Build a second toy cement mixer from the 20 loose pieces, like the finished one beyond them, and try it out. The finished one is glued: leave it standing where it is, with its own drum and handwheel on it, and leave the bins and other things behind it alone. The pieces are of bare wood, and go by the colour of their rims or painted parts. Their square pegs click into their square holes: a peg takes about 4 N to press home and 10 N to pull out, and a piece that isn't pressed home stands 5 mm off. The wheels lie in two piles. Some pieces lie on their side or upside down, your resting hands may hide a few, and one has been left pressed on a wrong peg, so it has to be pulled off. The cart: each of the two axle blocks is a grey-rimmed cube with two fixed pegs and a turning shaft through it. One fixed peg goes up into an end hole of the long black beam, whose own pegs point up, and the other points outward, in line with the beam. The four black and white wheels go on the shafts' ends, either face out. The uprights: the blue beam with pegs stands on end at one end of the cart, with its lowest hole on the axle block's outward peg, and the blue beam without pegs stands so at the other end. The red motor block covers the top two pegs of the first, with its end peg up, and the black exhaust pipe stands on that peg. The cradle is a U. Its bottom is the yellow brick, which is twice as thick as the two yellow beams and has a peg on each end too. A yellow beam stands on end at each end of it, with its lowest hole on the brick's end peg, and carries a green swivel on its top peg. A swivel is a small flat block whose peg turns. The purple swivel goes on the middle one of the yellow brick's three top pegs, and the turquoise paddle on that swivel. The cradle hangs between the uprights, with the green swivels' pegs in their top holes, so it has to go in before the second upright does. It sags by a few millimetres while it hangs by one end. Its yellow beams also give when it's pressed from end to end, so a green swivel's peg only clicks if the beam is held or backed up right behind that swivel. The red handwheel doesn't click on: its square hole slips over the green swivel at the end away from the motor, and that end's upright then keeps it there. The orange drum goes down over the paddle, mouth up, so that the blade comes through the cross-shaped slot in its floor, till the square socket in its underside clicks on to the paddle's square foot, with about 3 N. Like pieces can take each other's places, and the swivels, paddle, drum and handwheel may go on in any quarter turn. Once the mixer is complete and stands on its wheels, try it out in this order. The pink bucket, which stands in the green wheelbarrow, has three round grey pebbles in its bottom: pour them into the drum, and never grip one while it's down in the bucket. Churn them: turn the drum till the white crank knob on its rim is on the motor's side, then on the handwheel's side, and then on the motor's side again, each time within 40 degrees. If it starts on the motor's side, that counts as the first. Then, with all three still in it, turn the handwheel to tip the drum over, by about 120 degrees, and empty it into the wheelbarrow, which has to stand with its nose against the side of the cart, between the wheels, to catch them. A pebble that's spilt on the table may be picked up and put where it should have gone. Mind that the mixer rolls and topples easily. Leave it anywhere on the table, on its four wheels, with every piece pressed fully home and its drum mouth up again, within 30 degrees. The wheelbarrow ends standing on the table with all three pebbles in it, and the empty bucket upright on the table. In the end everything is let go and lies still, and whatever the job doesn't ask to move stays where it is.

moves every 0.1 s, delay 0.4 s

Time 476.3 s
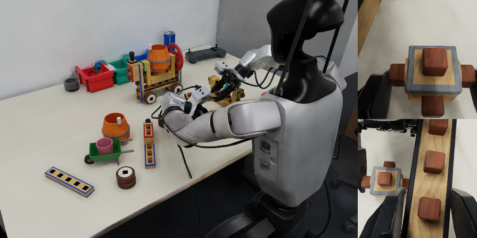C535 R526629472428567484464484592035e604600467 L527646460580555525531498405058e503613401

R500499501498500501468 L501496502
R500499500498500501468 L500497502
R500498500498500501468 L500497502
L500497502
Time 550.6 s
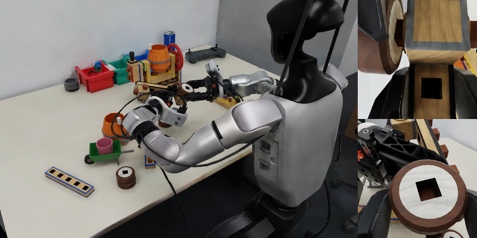C535 R502609450400507497496480598052e592622456 L495614452542505591463592512031e496611374

R505531506499502488490 L503490500504501499490
R505531507499503488490 L503490500504502499490
R505531507500503488490 L503491500504502499490
R505531507500503488490 L503491500503502499490
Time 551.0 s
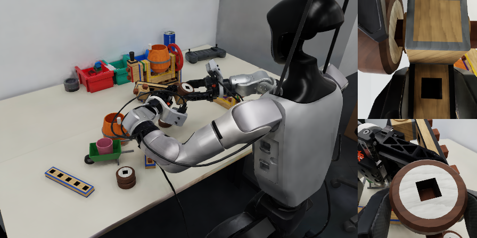C535 R502609450400507497496479598052e592622456 L495613452542505591463592513031e496611374

R505532508502504487490 L502489500504502498490
R505534509504504487490 L502487500505501498490
R505535509504504487490 L502488500505501498490
R505536509503504487490 L502488500505501498490
R505535509500503488490 L503489500505502499490
R505536508497502488490 L503489500505502499490
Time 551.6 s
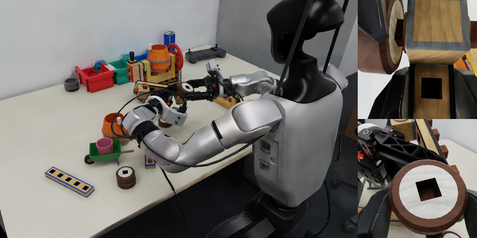C535 R502609450400506497496478597052e592622456 L495613452542504591463592513031e496611374

R506536508495501487490 L503489500504502499490
R506535509495502485490 L503489500504502498490
R506535508495502482490 L503488500505502498490
R507535508495502480490 L503487500505502498490
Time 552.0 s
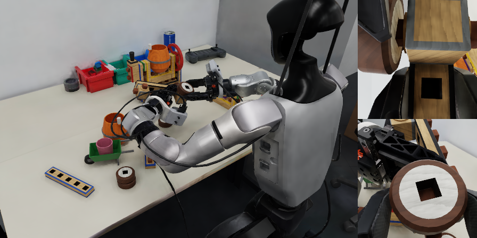C535 R501609450400505498496476597052e592622456 L495613452542504591463592513031e496611374

R507536508498503481490 L503487500505502499490
R508536508502505482490 L504488500505502499490
R507535509504506484490 L503488500505502499490
R507535509504506484490 L503488500505502499490
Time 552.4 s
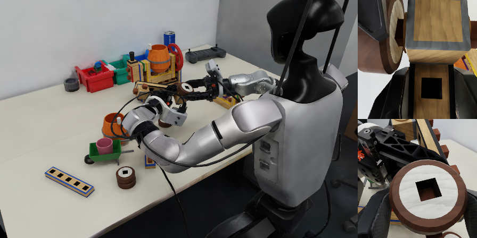C535 R501609450400508495493480598052e591621457 L494613452542504591463592513031e496611374

R507535509502505488490 L503489500504502499490
R506536509500504490490 L503489500504502499490
R506536508499503490490 L503489500504502499490
R506535509500503488490 L503489500504502499490
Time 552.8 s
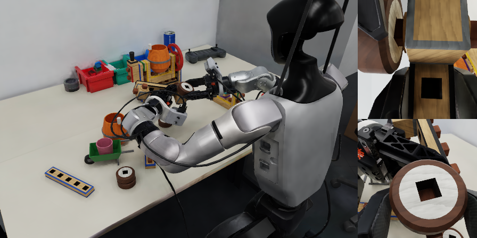C535 R501609450401511496494478597052e590621457 L495613452542504591463592513031e496611374

R506535509500503487490 L503489500504502499490
R506535509500503487490 L503489500504502499490
R506536509500503486490 L503489500504502499490
R506536509500503486490 L503489500504502499490
